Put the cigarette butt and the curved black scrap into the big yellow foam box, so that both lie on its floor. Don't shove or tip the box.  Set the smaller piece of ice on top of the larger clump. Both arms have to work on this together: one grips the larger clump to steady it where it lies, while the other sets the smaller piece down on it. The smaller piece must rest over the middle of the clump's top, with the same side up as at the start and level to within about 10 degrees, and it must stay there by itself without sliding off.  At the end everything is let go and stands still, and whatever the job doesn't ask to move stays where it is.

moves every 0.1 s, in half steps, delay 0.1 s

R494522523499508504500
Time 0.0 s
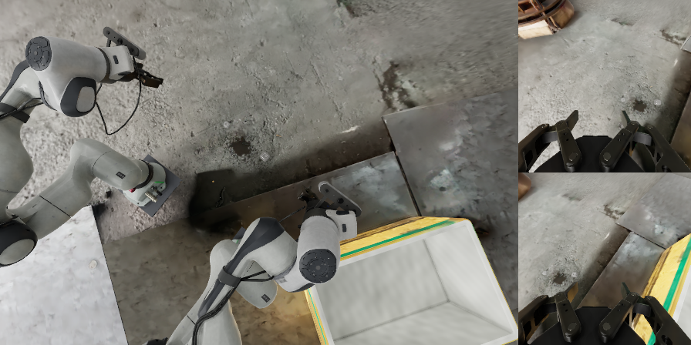C582 R554692255528587540579503439088e449646146 L409690367527587541581503441088e334647233

R491544545497516506500
R483580585496528513491
R477608616494538517491
R474628636491544523485
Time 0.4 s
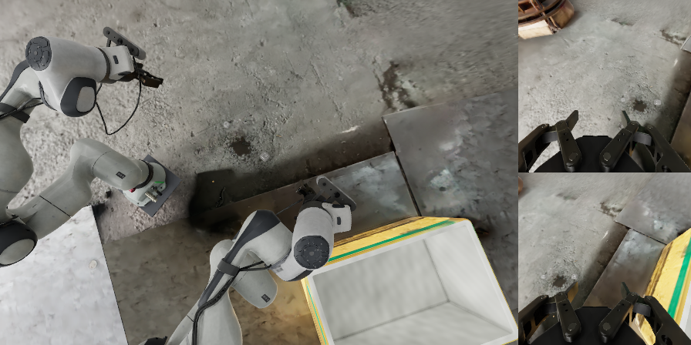C582 R552700263530588536572505430079e452641152 L409690367527587541581503441088e334647233

R475636643490546524494
R477636647491546525488
R479632650493548527494
R484628651493548527488
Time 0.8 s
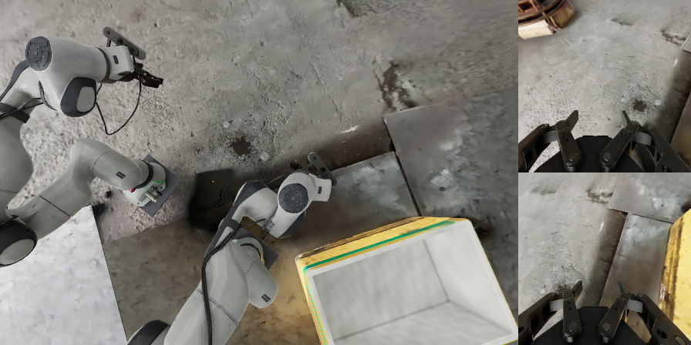C582 R546721282528592525553507415067e463627172 L409690367527587541581503441088e334647233

R486626654493550527494
R486626657493548527488
R489628657493548527494
R488628658494548525488
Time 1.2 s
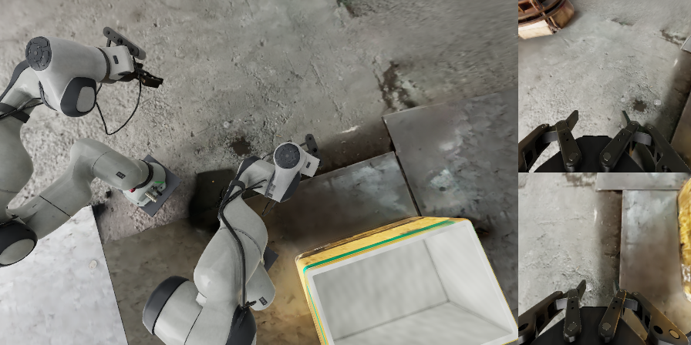C582 R541742303522597513527507404054e484620201 L409690367527587541581503441088e334647233

R486630660496548527494
R483632663496548527488
R484636660496550527494
R484638657491550525488
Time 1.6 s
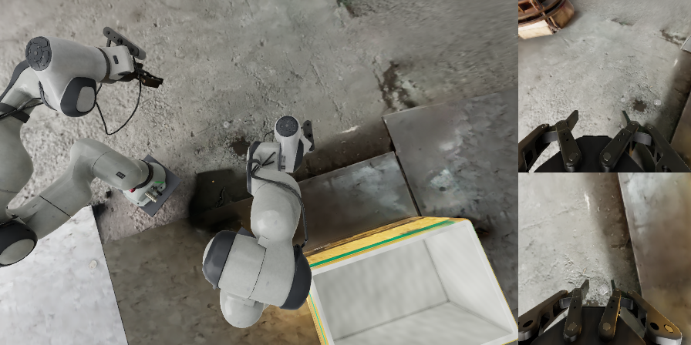C582 R537759322514599508505508400042e506626221 L409690367527587541581503441088e334647233

R482640653490548524494
R485648641489546520489
R489656629489544517495
R497656599491530508495
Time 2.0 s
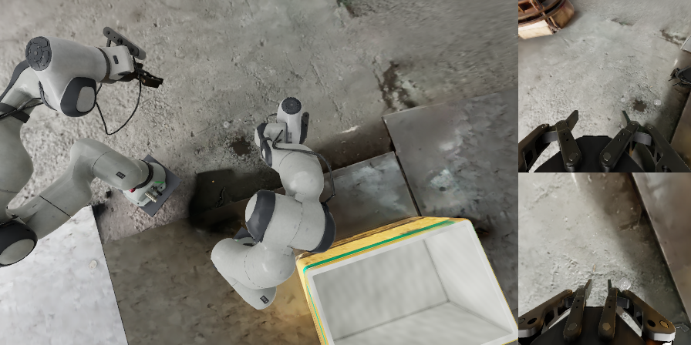C582 R533780341502600502481502402031e522644242 L409690367527587541581503441088e334647233

R502652576494518503500
R507618550497508500500
R511584537
R513540527
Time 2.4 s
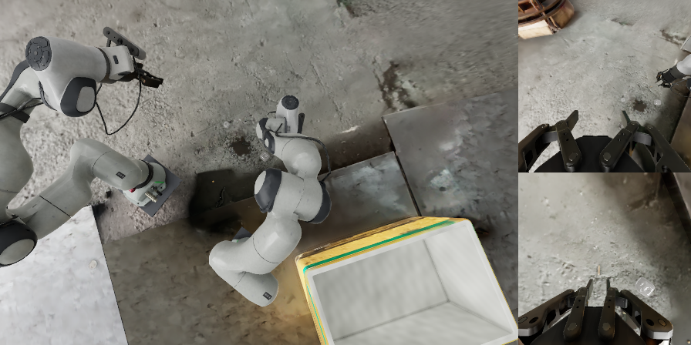C582 R531802348498600499475498403031e526660254 L409690367527587541581503441088e334647233

R514512520503504494500
R513494518501502493500
R510490516501502493500
R508492511500502494500
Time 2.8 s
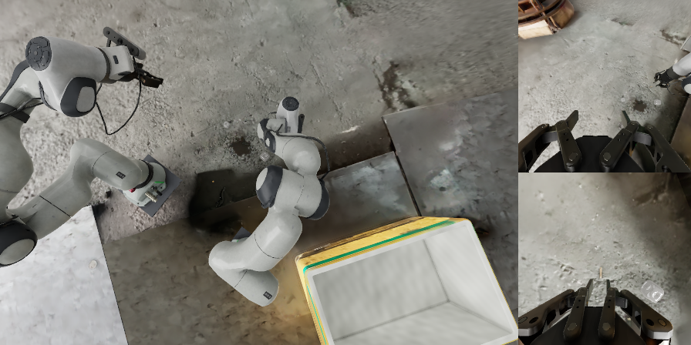C582 R532804349498600500474499403031e526664257 L409690367527587541581503441088e334647233

R508494509500502494500
R507496504
R506498503
hold
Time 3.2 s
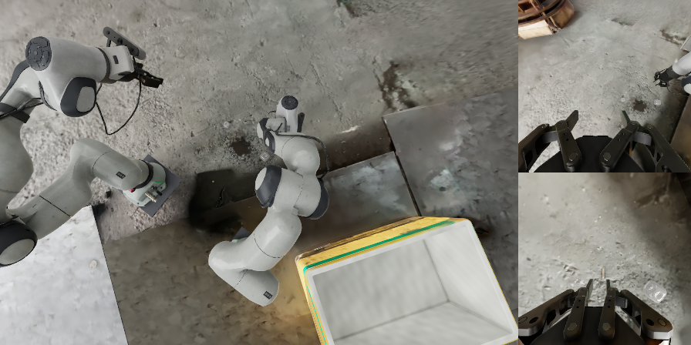C582 R533803351500600500473500404031e526664257 L409690367527587541581503441088e334647233

hold
hold
hold
hold
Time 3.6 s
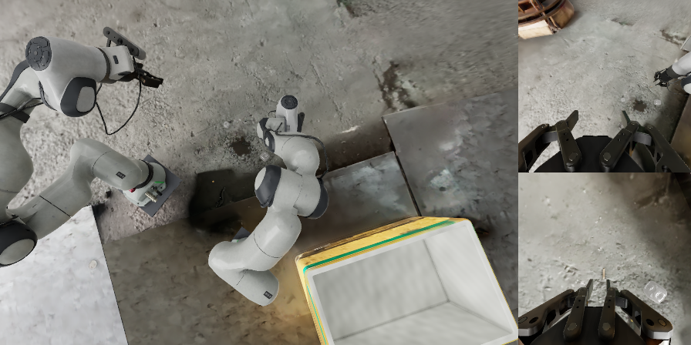C582 R533803351500600500473500404031e526664257 L409690367527587541581503441088e334647233

hold
R497522497500502500500
R496544493500504500500
R494566494
R493578499
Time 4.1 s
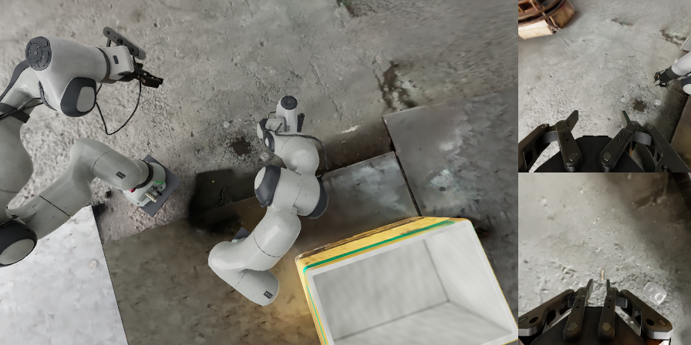C582 R533808348501600498472498404031e525666258 L409690367527587541581503441088e334647233

R494576506
R497568511
R500552514
R501538516506502500500
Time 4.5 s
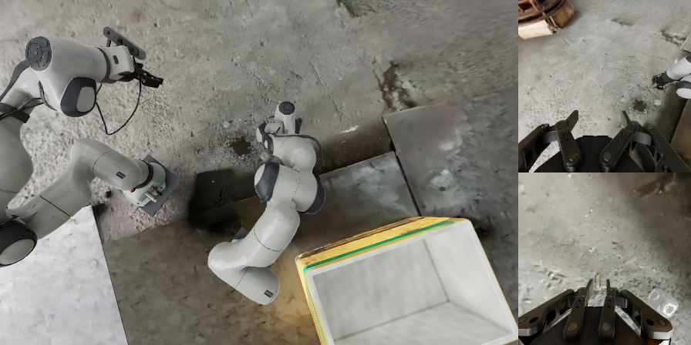C582 R532816348501600497472498404031e525671261 L409690367527587541581503441088e334647233

R501526516
R500520514
R499514513
R500512511
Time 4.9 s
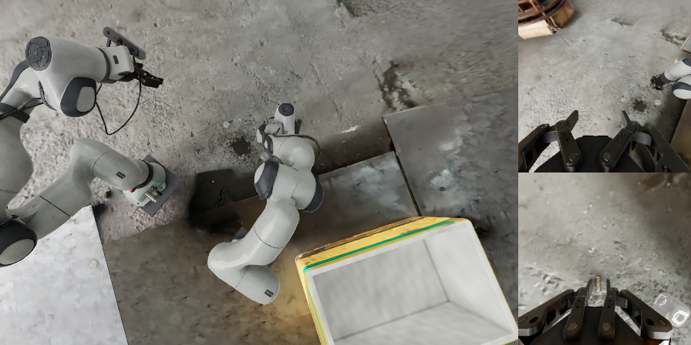C582 R533819348501600497471498404031e525674262 L409690367527587541581503441088e334647233

R499510510
R499510510
R499508510
R499508510
R499508507
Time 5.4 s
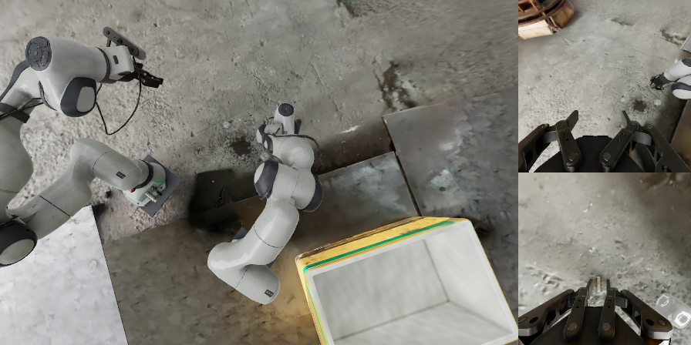C582 R532820349501600499471499404031e525674262 L409690367527587541581503441088e334647233

R500506506
R500502503
hold
hold
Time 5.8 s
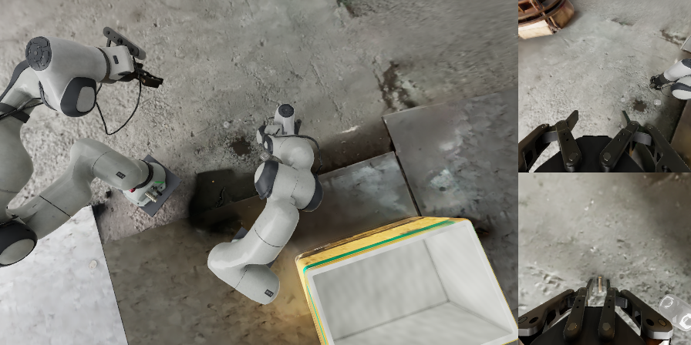C582 R532821350501600500471500404031e525675262 L409690367527587541581503441088e334647233

R500500500
R500502500
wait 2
R500502500499500501470
R500502500499500501470
R500502497499500501472
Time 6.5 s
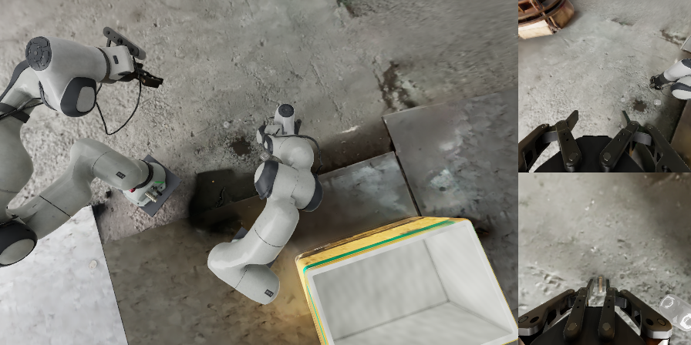C582 R533820350501600500471500404008e525675262 L409690367527587541581503441088e334647233

R499504496499500501489
R499502496
R499504496
R499504496
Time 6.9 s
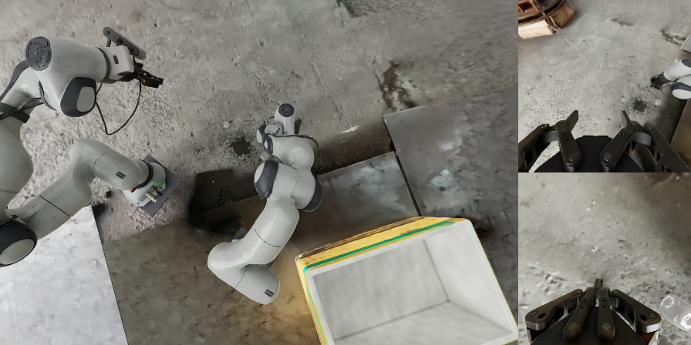C582 R533820350501600500471500404005e525674262 L409690367527587541581503441088e334647233

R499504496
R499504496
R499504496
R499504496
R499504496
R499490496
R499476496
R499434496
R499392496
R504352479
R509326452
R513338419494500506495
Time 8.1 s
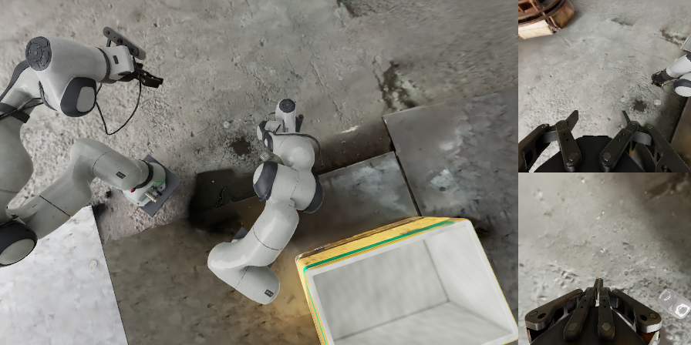C582 R536804354503600502470503405002e525665258 L409690367527587541581503441088e334647233

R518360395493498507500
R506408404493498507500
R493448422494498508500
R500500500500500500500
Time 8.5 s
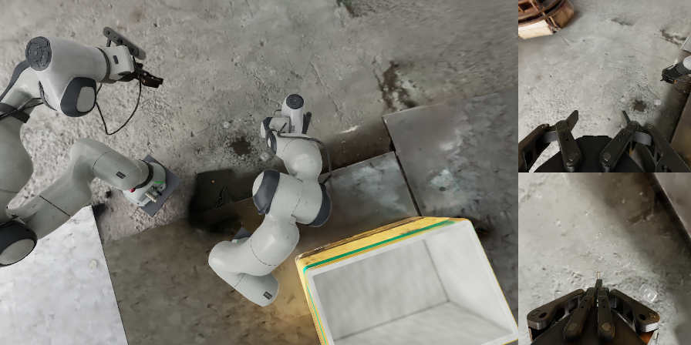C582 R541791346504600501469502405001e524655252 L409690367527587541581503441088e334647233

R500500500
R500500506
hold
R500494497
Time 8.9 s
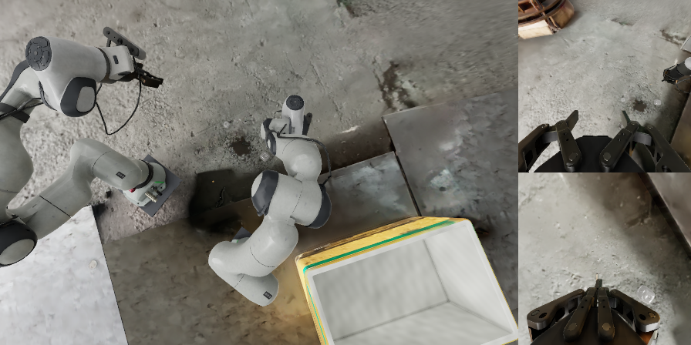C582 R541792346505600501470503405001e524654252 L409690367527587541581503441088e334647233

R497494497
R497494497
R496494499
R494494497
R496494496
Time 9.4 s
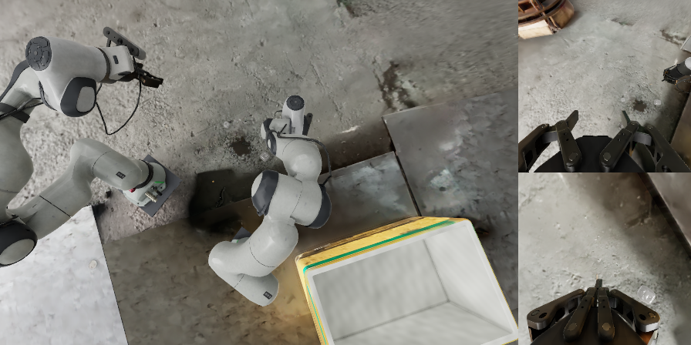C582 R541792346504600502469503405001e524654252 L409690367527587541581503441088e334647233

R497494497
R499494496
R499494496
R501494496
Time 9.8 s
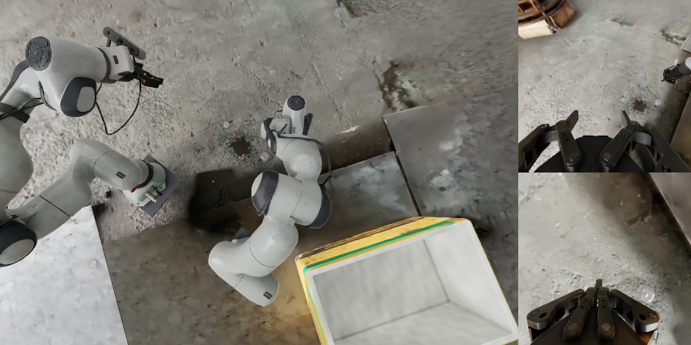C582 R541792346503600502469503405001e524654251 L409690367527587541581503441088e334647233

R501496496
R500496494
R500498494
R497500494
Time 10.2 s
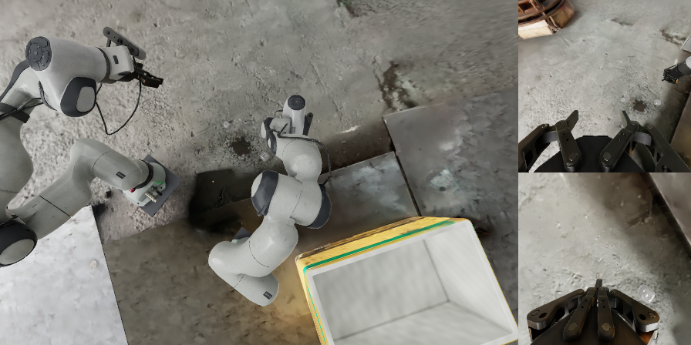C582 R541791347504600502469503405001e524653251 L409690367527587541581503441088e334647233

R497500494
R497500494
R497500494
R499500496
hold
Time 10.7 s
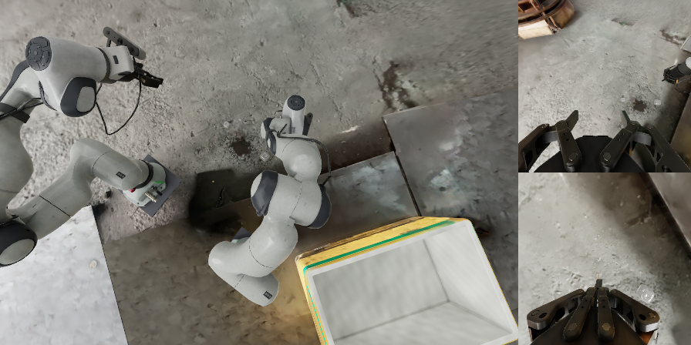C582 R541791346504600502470503405001e523653251 L409690367527587541581503441088e334647233

hold
hold
hold
R493516513499502501514
R484532524497504503511
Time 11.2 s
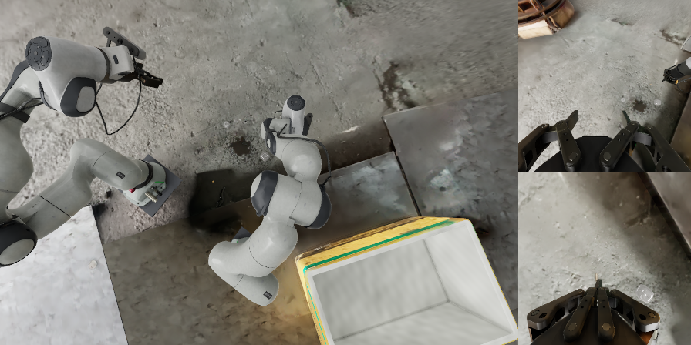C582 R541791346504600502470503405002e523653252 L409690367527587541581503441088e334647233

R474552539497504506524
R470572552496506507511
R476574555496506507518
R486570554496506507505
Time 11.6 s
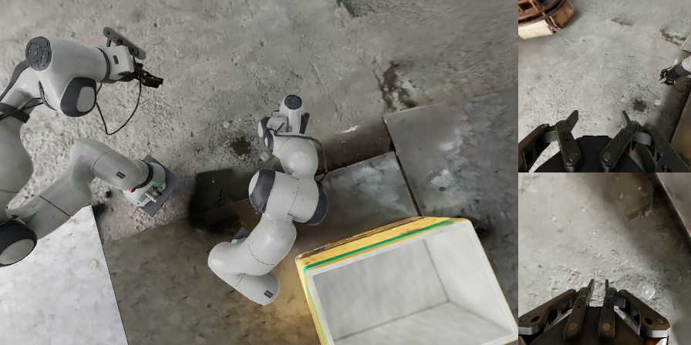C582 R536796349502600500470501405026e522656254 L409690367527587541581503441088e334647233

R496552544497508506505
R504536533499506504500
R507524524499506501500
R507518518
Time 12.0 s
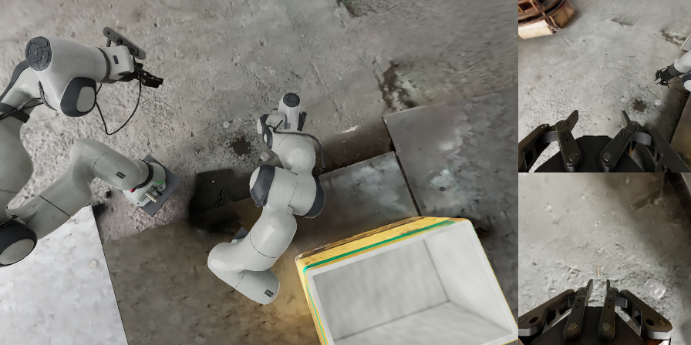C582 R535800352500600500469500405031e523662258 L409690367527587541581503441088e334647233

R506516517
R504518516
R503516517
R503514517
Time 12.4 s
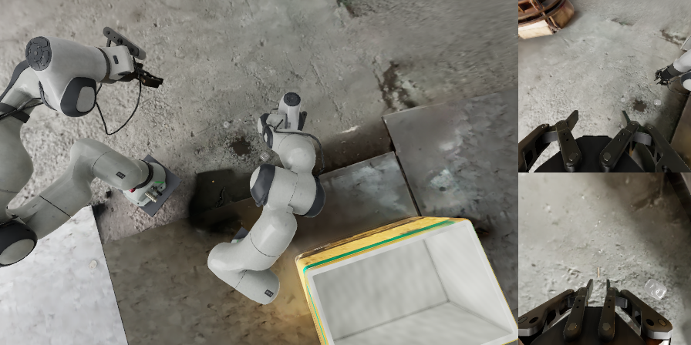C582 R535801352500600499467499405031e523663258 L409690367527587541581503441088e334647233

R501508513
R501502507
R500496503
R500494500
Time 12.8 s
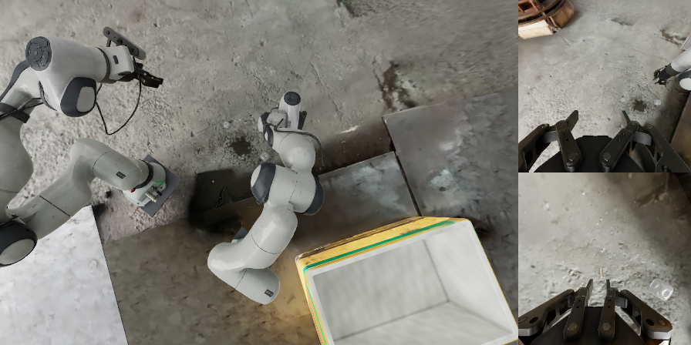C582 R535803354499600499466499406031e523666260 L409690367527587541581503441088e334647233

R500494497
R499494496
R500496494
R501496496
R501496496
R503496494
R501496496
R503520494500494500500
R503544494500490500500
R501566493500490500500
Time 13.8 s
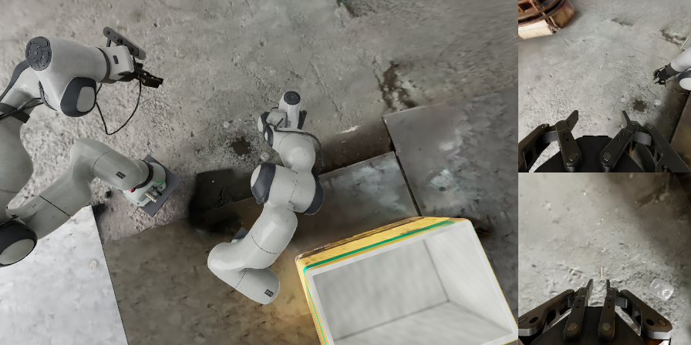C582 R535804354500600498468498405031e523667260 L409690367527587541581503441088e334647233

R501586496501492501500
R504586504503494500500
R508580511506494500500
R510564518504494499500
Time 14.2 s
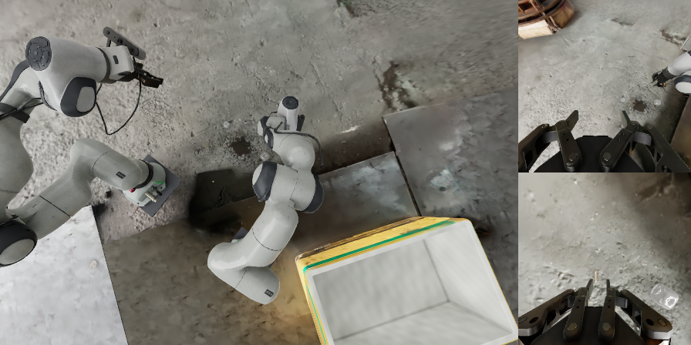C582 R534813351498600497468497405031e524671261 L409690367527587541581503441088e334647233

R510550521506494497500
R511536523506494497500
R510530521506494497500
R510526518506494497500
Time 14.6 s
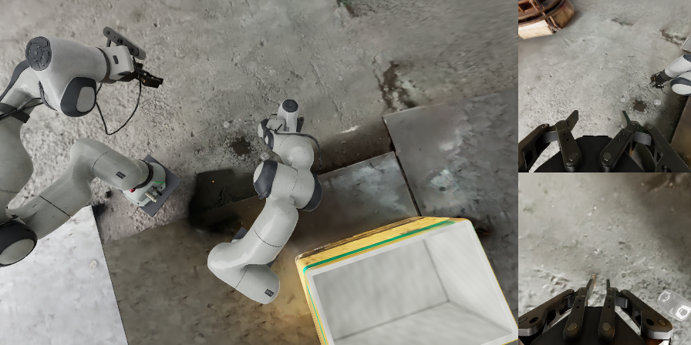C582 R534818351498600497468497405031e525675263 L409690367527587541581503441088e334647233

R510524518506494497500
R510522518506494497500
R508520517504494499500
R508520517503494497500
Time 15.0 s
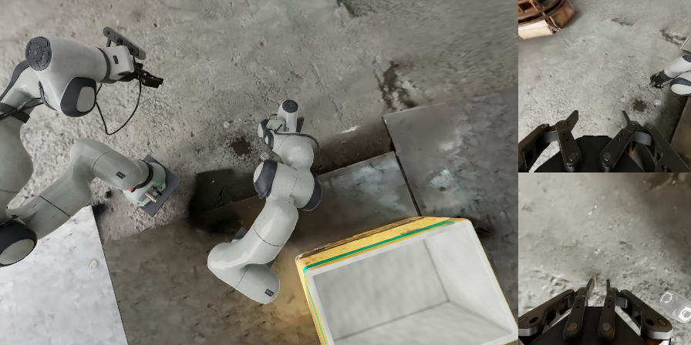C582 R534819352498600498468497405031e524676263 L409690367527587541581503441088e334647233

R510518516503494497500
R506518514504494499500
R503512511
R501506504
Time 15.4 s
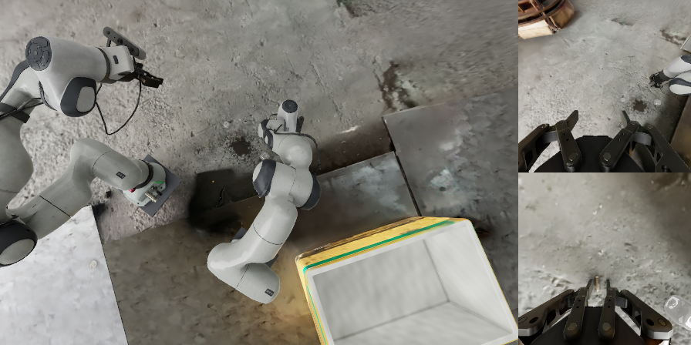C582 R535820354499600499471499404031e524677264 L409690367527587541581503441088e334647233

R500500500
hold
hold
hold
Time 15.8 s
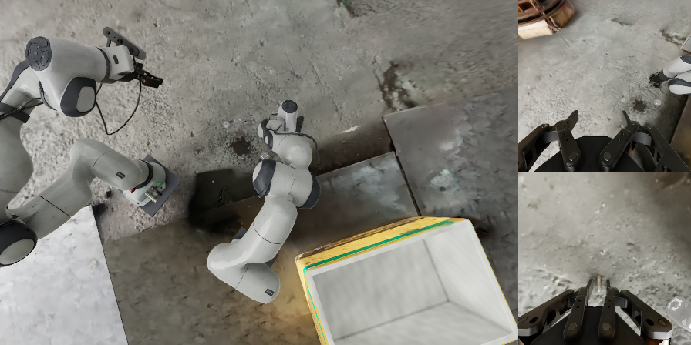C582 R535820354499600499471499404031e524678264 L409690367527587541581503441088e334647233

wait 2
R499498499500500500470
R499498499500500500470
R500498497500500500472
R499500496497500500489
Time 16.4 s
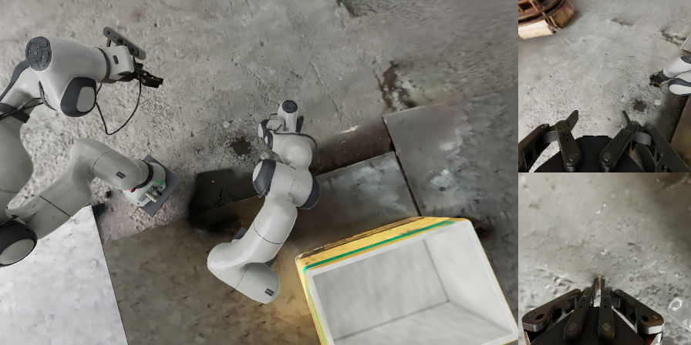C582 R535820354500600500471500404007e524678264 L409690367527587541581503441088e334647233

R499500496497500500494
R499500496497500500494
R499500496497500500495
R500500494
R499500496
R499500496
R499500496
hold
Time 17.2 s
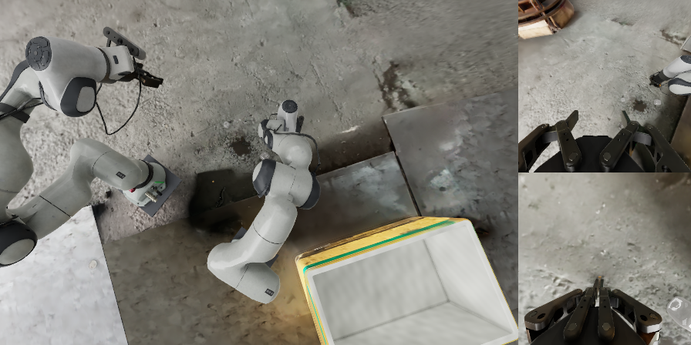C582 R535820354500600499471499404006e524678264 L409690367527587541581503441088e334647233

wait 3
R499486499
R499472499
R499430499
R500388500
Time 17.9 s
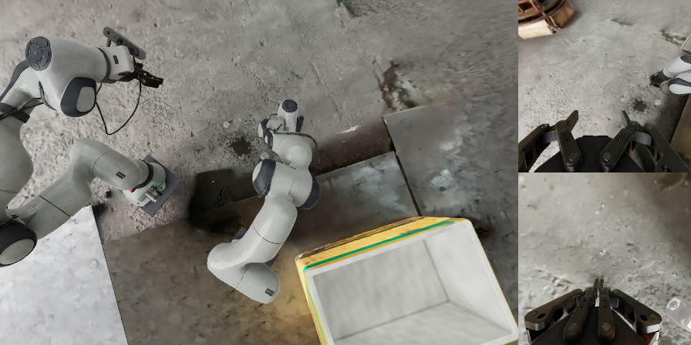C582 R536818354500600498471498404006e523675263 L409690367527587541581503441088e334647233

R506348486
R509324463
R516338434
R520362412
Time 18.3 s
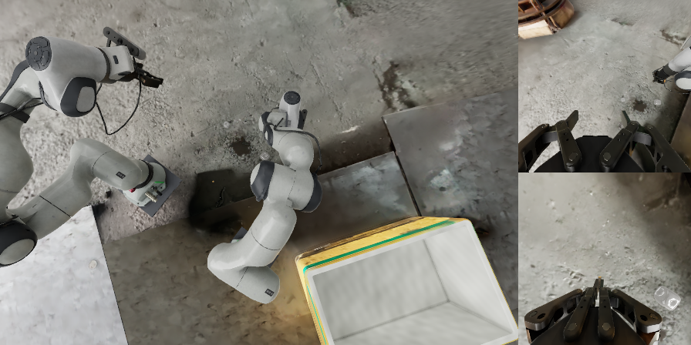C582 R539798354502600498472499404006e523664258 L409690367527587541581503441088e334647233

R513410422
R500450441
R487476462503502506495
R482486479503502506495
